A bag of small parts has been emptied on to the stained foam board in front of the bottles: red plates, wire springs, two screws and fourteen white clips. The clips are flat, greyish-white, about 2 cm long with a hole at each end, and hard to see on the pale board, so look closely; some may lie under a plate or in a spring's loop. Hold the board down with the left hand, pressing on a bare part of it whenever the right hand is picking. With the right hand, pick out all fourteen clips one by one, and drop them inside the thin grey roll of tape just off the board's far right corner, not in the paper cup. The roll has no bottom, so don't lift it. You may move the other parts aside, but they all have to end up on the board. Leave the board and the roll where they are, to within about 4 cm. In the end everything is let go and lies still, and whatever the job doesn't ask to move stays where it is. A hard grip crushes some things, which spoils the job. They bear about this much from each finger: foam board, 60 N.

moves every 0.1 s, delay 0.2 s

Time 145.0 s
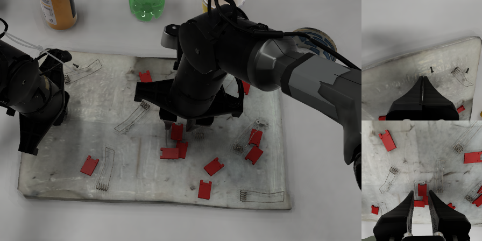C564 R512669333487599502599513493023 L467674338512596525522473594000

R500510501 L494515490495499502500
R500508501 L494515490495499502500
R500508501 L494515490495499502500
R500505500 L494515490495499502500
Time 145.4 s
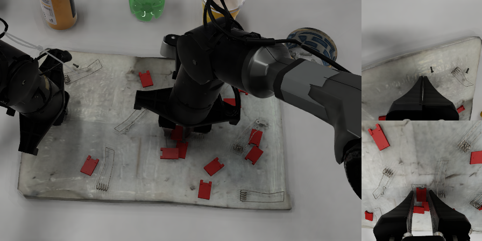C564 R512673332487599502599513493023 L467674338512596525522473594000

R500502500 L494515490495499502500
R500502500500500500476 L494515490495499502500
R500502500500500500476 L494515490495499502500
R500502500500500500485 L493515490495499502500
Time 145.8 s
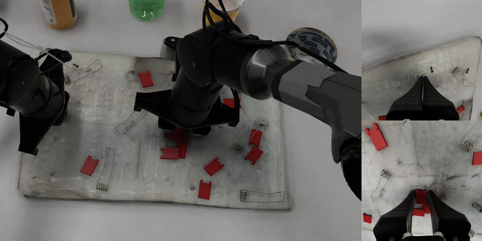C564 R512674332487599502599513493019 L467674338512596525522473594000

R500502500500500500485 L494515490495499502500
R500501500500500500485 L494515490495499502500
R500496500 L494515490495499502500
R500491501 L494515490495499502500
R500481501 L494515490495499502500
R500470500 L494514490495499502500
R500467501 L493514490495499502500
R500467501 L494514490495499502500
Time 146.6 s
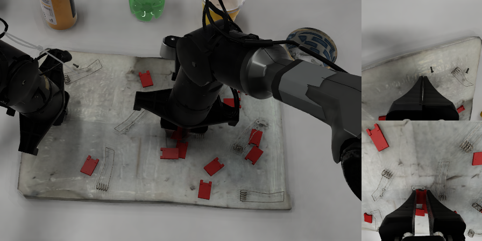C564 R511673332487599502599513493016 L467674338512596525522473594000

R500477501 L494514490495499502500
R500484501 L493514490495499502500
R500489501 L494514490495499502500
R500490501 L494514490495499502500
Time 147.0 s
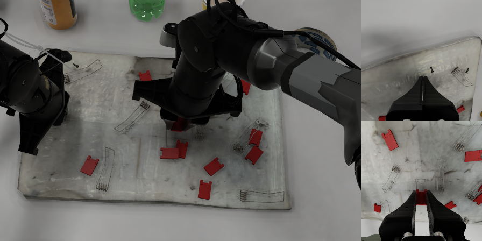C564 R511666332486599501599514492016 L467674338512596525522473594000

R500490501 L494514490495499502500
R500490502 L494514490495499502500
R500492502 L494514490495499502500
R500495501 L494514490495499502500
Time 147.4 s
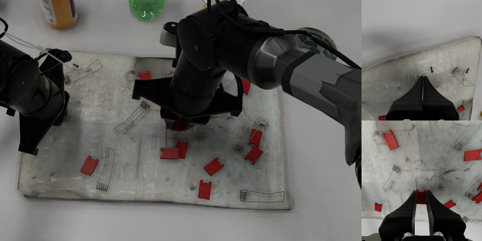C564 R511665332486599501599514492016 L467674338512596525522473594000

R501498500 L494514490495499502500
L494513490495499502500
L494513490495499502500
L494513490495499502500
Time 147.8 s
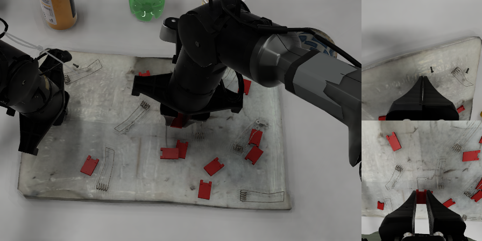C564 R511664333486599502599514492016 L467674338512596525522473594000

L494513490495499502500
R500501508 L494513490495499502500
R500502516 L493513490495499502500
R499506531 L494513490495499502500
R501512542 L494513490495499502500
R503522536 L494513490495499502500
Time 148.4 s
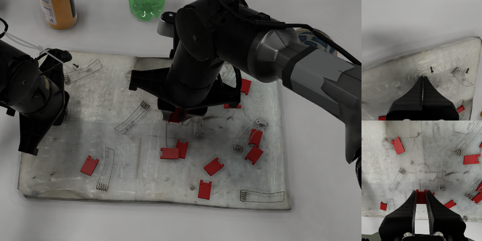C564 R510663336486599503599515493016 L467674338512596525522473594000

R504529524 L493513490495499502500
R504527511 L494513490495499502500
R503522505 L494513490495499502500
R501513505 L494513490495499502500
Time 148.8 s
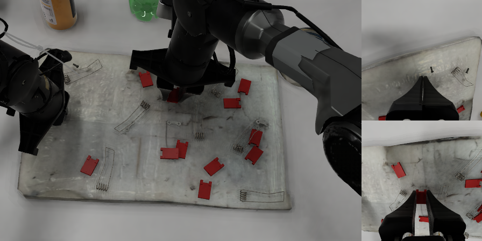C564 R510669345487599501599513492016 L467674338512596525522473594000

R501508505 L494513490495499502500
R502507503 L493513490495499502500
R502506503 L494512490495499502500
R502506503 L494512490495499502500
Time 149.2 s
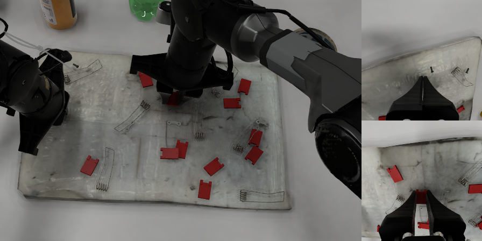C564 R510672346487599501599513493016 L467674338512596525522473594000

R502506503 L494512490495499502500
R502505502 L494512490495499502500
R501502501 L494512490495499502500
R501501500 L494512490495499502500
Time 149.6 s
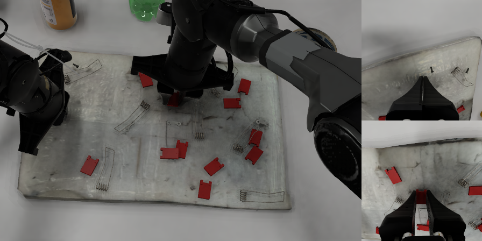C564 R510673346487599501599513493016 L467674338512596525522473594000

L493512490495499502500
L493512490495499502500
L494512490495499502500
L494512490495499502500
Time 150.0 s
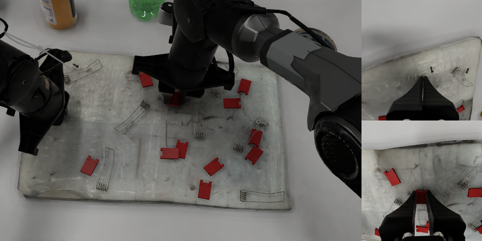C564 R510673346487599502599513493016 L467674338512596525522473594000

L493512490495499502500
R500500500500500500514 L494512490495499502500
R499499500500500500507 L494512490495499502500
L494512490495499502500
L493512490495499502500
L493512490495499502500
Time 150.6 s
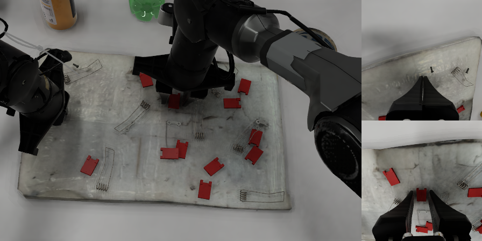C564 R510673346487599501599513493023 L467674338512596525522473594000

L494512490495499502500
L494512490495499502500
R500494500500497500500 L493512490495499502500
R500488500501493500500 L493512490495499502500
R500482500502477500493 L494512490495499502500
R500478499503463499493 L493512490495499502500
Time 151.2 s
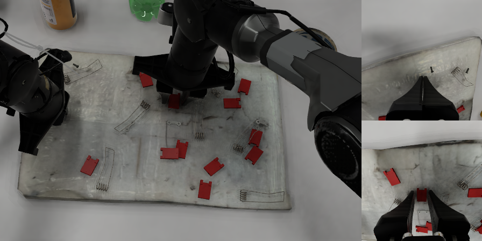C564 R510673346487599502599513494022 L467674338512596525522473594000

R501477496504451499500 L493511490495499502500
R502479493504445499500 L494511490495499502500
R504484490504443499500 L493512490495499502500
R505488487504442499500 L493511490495499502500
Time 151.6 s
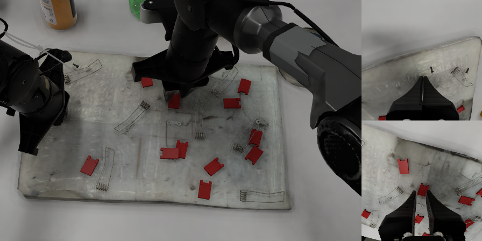C564 R510668346487599499593512534016 L467674338512596525522473594000

R506492485504442499500 L493511490495499502500
R507496483504442499500 L493511490495499502500
R505501482503448498500 L493511490495499502500
R503504483503453498500 L493511490495499502500
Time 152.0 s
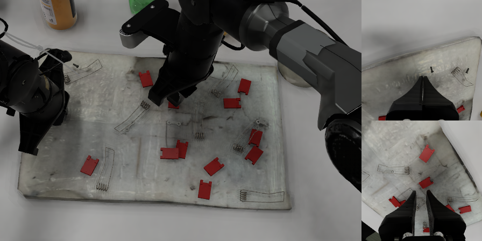C564 R512665343489599495555511583016 L467674338512596525522473594000

R499507486503467499500 L493511490495499502500
R496508489502479500500 L493511490495499502500
R496505494502490500500 L493511490495499502500
R497501498502495500500 L493511490495499502500
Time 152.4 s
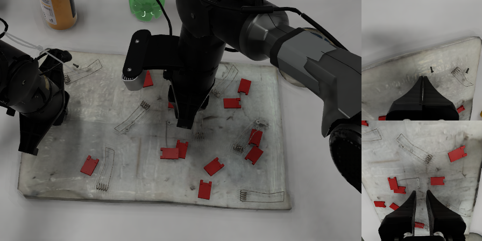C564 R514667338493599491512510599016 L467674338512596525522473594000

R498499499501497500500 L493511490495499502500
R499499499 L493511490495499502500
R499499499 L493511490495499502500
R499498499 L493511490495499502500
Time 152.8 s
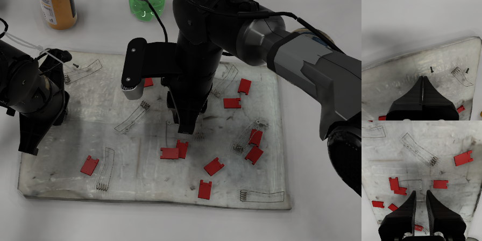C564 R513668337493599492507509599016 L467674338512596525522473594000

R499498499 L493511490495499502500
L493511490495499502500
L493511490495499502500
L493511490495499502500
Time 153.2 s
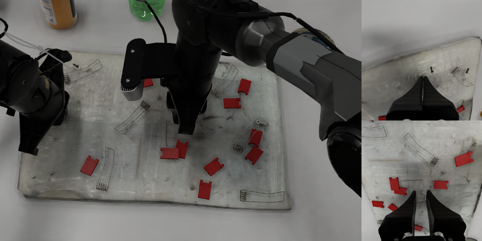C564 R513668337493599492506509599016 L467674338512596525522473594000

L493511490495499502500
L494511490495499502500
L493511490495499502500
L493511490495499502500
R497505498 L493511490495499502500
R493509496 L493511490495499502500
R494512497 L493511490495499502500
R496515498 L493511490495499502500
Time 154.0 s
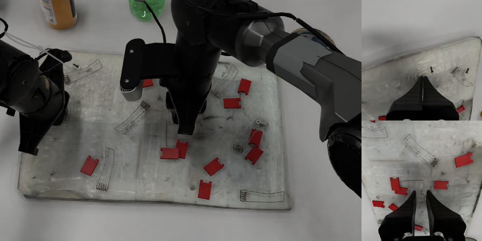C564 R513668337493599492505508600016 L467674338512596525522473594000

R499517499 L493511490495499502500
R500517500 L493511490495499502500
R500518500 L493512490495499502500
R500520500 L493511490495499502500
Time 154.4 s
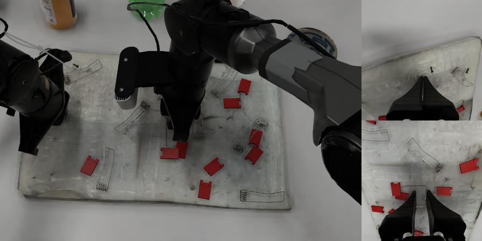C564 R511671336493599493503508600016 L467674338512596525522473594000

R500516500 L493511490495499502500
R500511500 L493512490495499502500
R501508500500501500484 L493512490495499502500
R501508500500501500484 L493512490495499502500
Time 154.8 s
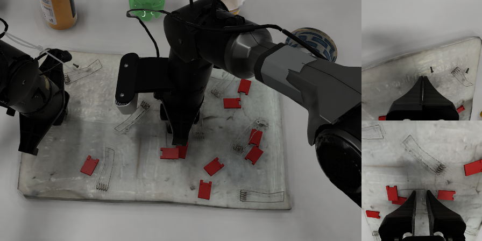C564 R511674336493600493504507600016 L467674338512596525522473594000

R501508499500501499495 L493512490495499502500
R501508499499501499495 L493512490495499502500
R501508499499501499495 L493512490495499502500
R501508500 L493512490495499502500
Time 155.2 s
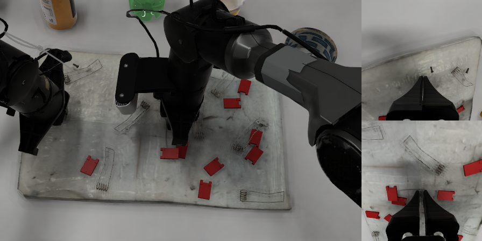C564 R511674336493600494503507600005 L467674338512596525522473594000

R501508499 L493513490495499502500
R501508499 L493513490495499502500
R501508499 L493513490495499502500
R501508499 L493513490495499502500
R501508499 L493513490495499502500
R501508499 L493514490495499502500
R501508499 L493514490495499502500
R501500499 L493514490495499502500
R501492499 L493514490495499502500
R506473503500503499495 L493514490495499502500
R512455507500506500495 L494514490495499502500
R535455521502516500495 L493514490495499502500
R557464534504526499495 L493514490495499502500
R573478542505536498495 L493514490495499502500
R579486543504541497495 L493514490495499502500
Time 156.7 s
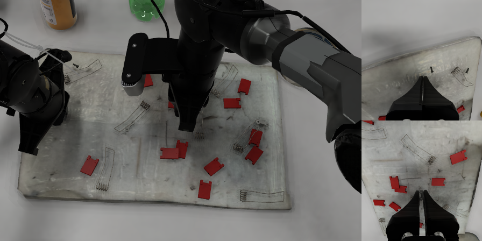C564 R516664339492600495512506599005 L467674338512596525522473594000

R578488542505542498495 L493514490495499502500
R577488542506542498495 L493515490495500502500
R576489544506538499495 L494514490495499502500
R575490546507534499495 L494514490495499502500
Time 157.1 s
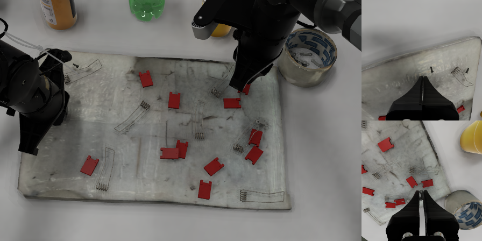C564 R540661352496600501553501585005 L467674338512596525522473594000

R558509536504522499495 L494515490495499502500
R542528523502512499495 L493515490495499502500
R522532512500504500495 L493514490495499502500
R510527507 L494514490495499502500
